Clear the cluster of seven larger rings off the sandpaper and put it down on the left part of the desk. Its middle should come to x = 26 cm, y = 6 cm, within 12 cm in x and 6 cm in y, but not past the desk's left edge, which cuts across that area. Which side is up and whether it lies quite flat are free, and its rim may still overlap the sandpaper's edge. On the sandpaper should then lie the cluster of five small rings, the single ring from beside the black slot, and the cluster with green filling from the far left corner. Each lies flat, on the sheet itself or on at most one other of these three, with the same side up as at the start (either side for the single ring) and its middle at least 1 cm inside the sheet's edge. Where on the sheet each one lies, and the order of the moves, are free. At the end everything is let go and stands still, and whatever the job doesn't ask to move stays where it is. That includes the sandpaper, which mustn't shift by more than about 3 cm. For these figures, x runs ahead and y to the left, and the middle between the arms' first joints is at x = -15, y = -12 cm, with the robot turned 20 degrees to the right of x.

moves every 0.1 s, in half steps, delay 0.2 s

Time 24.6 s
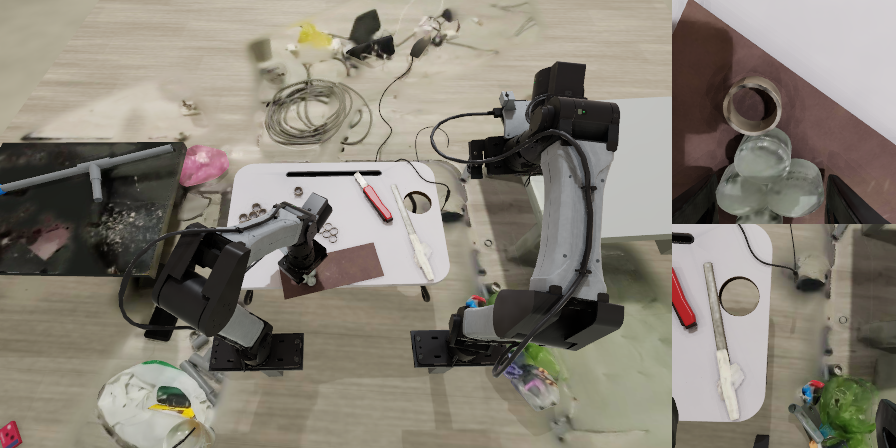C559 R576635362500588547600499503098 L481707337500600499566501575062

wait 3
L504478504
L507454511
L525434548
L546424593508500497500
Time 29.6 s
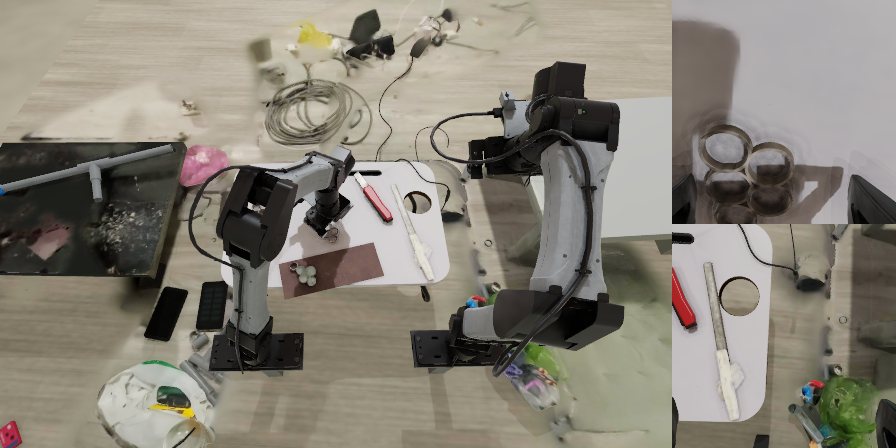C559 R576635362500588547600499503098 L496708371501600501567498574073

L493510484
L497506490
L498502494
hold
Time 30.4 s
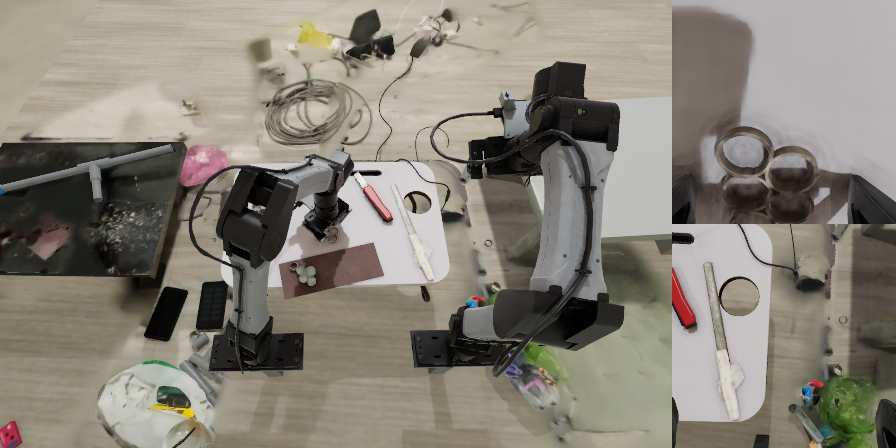C559 R576635362500588547600499503098 L495710368500600499567501574063

L500498500500500500460
L500498500500500500460
L500498502500500500460
L504476506
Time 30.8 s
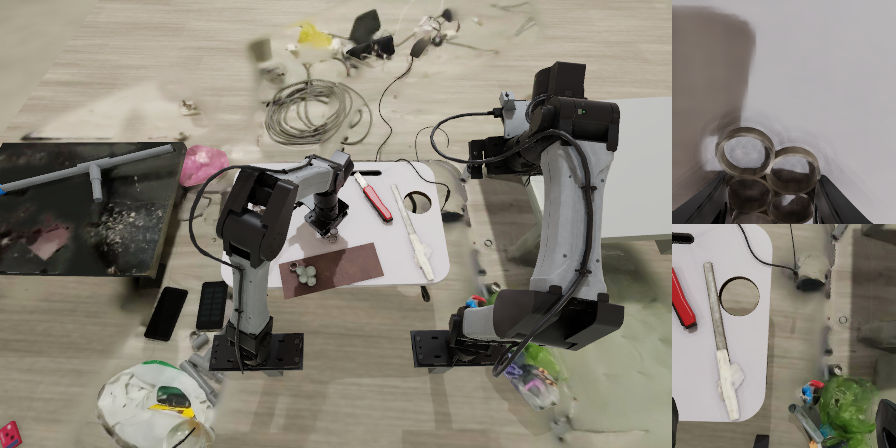C559 R576635362500588547600499503098 L494710368500600498567501574042

L505452510
L516420497504508498490
L529396488510518495490
L531410462512524493490
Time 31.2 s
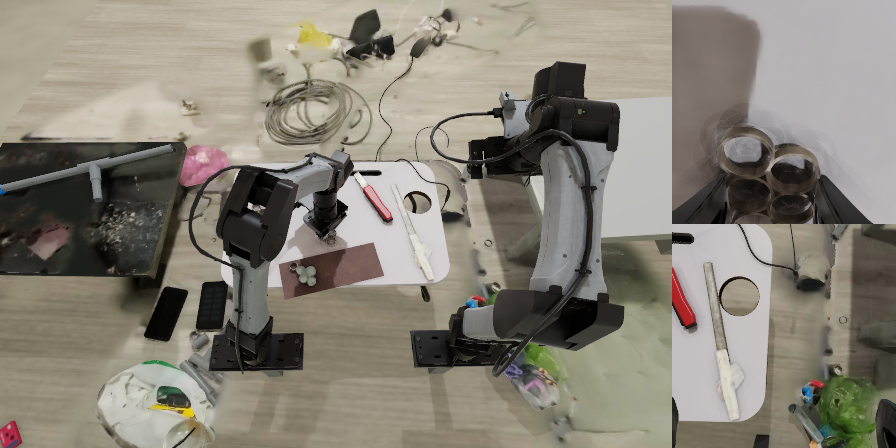C559 R576635362500588547600499503098 L493708366498600494567506574042

L533432452517530491490
L522462433511530493490
L510484445504522498490
L509504450504522498490
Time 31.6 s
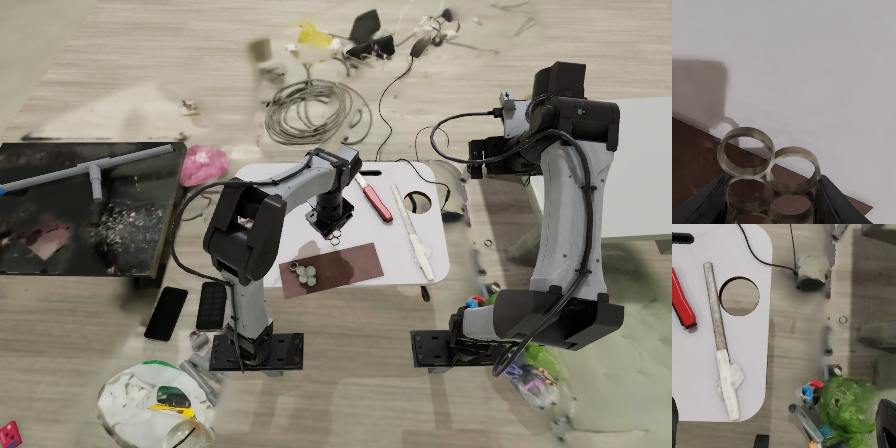C559 R576635362500588547600499503098 L497696358499600497575503566042

L511518455504522496490
L509524449504524498490
L509518456504522498490
L508504474504514496490
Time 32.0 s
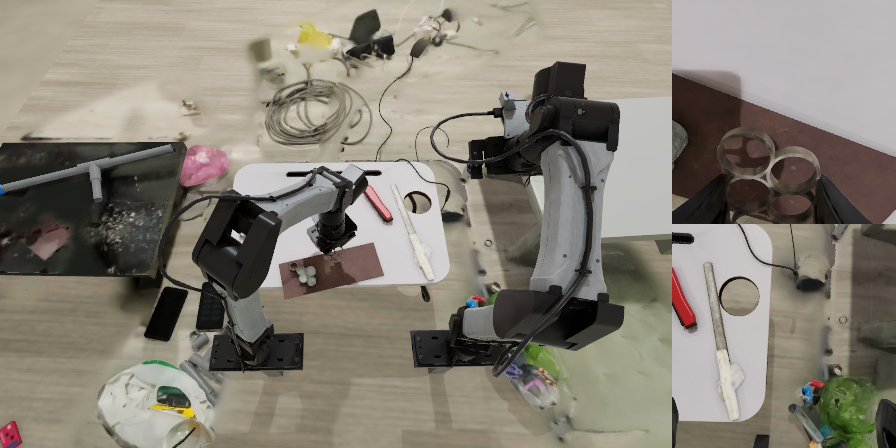C559 R576635362500588547600499503098 L498699348498600497582503557042

L505506490504508496490
L506510498506506496490
L506514496504506496490
L504512496502506498490
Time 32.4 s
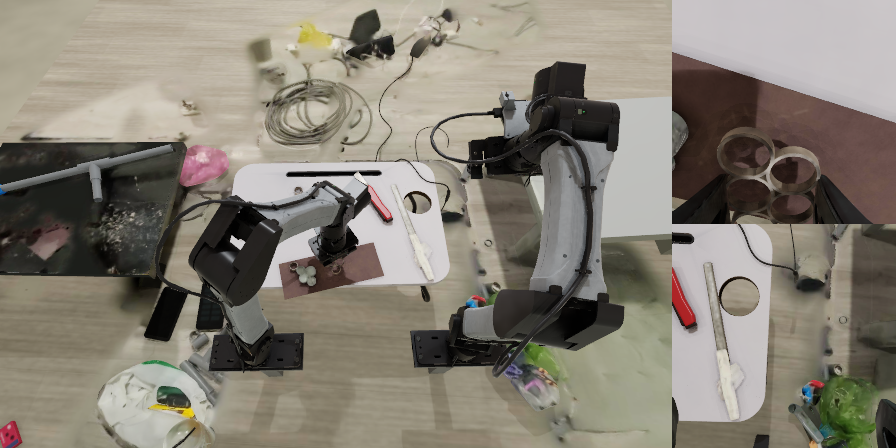C559 R576635362500588547600499503098 L498703343498600497586503552042

L504512498502506498490
L504512498
L504514496
L502516496
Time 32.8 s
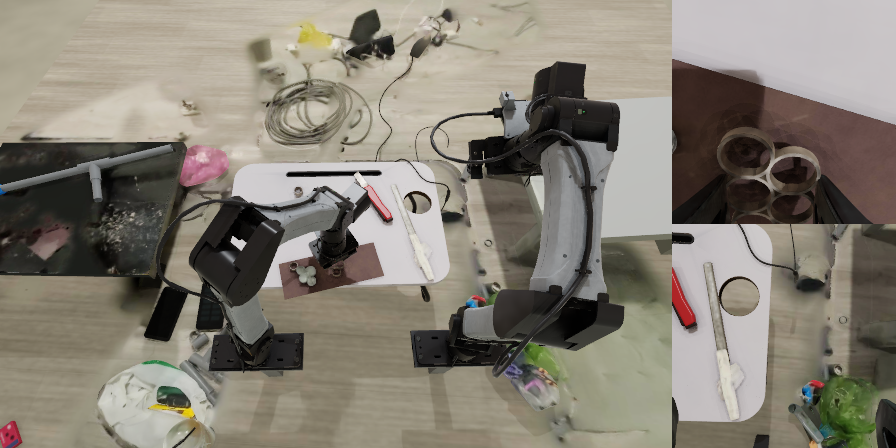C559 R576635362500588547600499503098 L498705342499600498586501550042

L502516498
L502512498
L502506498
L504504500
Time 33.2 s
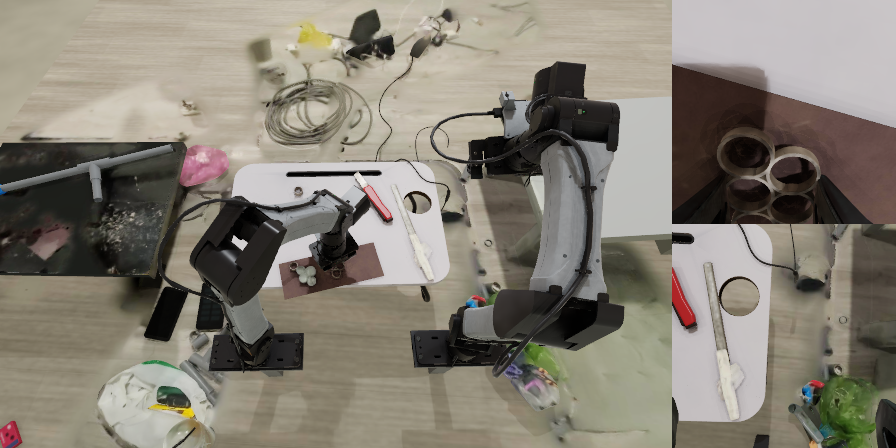C559 R576635362500588547600499503098 L498707342500600498587501550042

L504504500
L504504500
hold
hold
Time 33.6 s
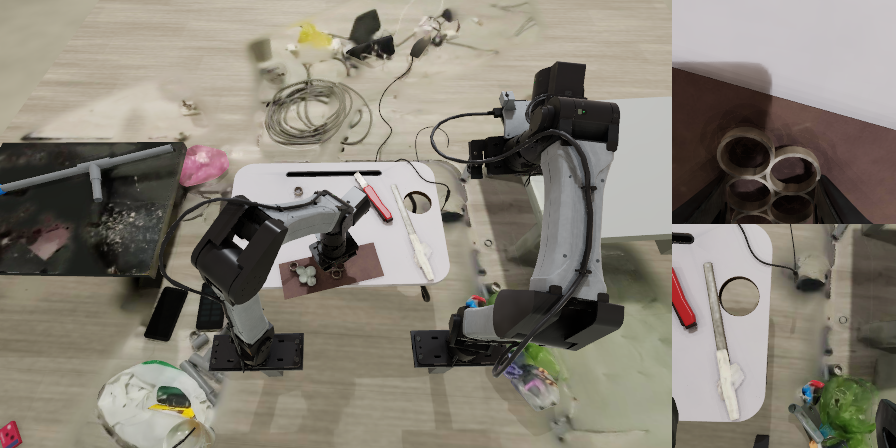C559 R576635362500588547600499503098 L499708342500600498587501550042

hold
hold
L500500500500500500525
L500500500500500500525
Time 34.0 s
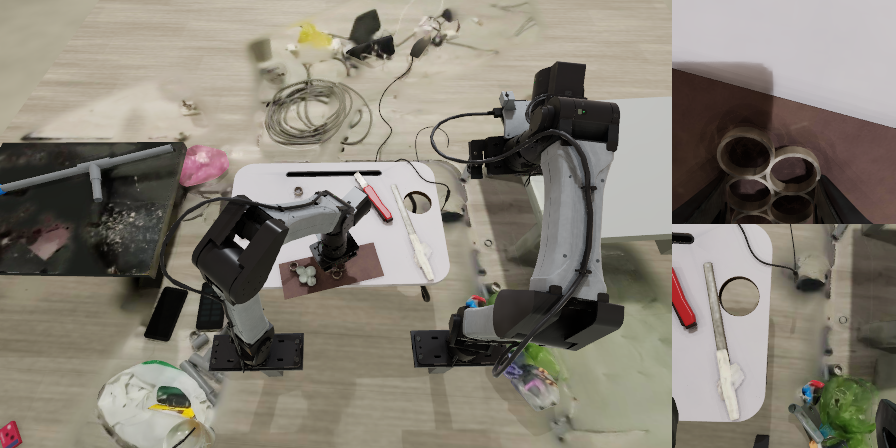C559 R576635362500588547600499503098 L499708342500600498587501549042

L500500500500500500521
hold
hold
hold
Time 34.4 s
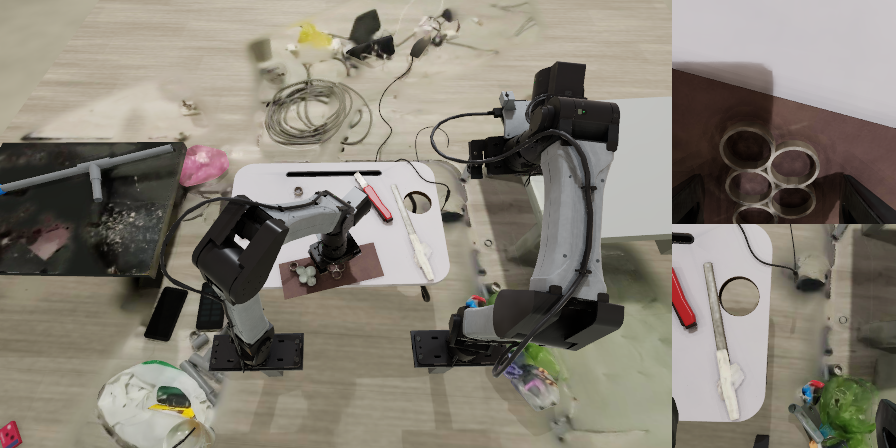C559 R576635362500588547600499503098 L499708342500600498587501549065

L504478502
L508456507
L503432540502502498500
L503414580509504493500
L489432600511510493500
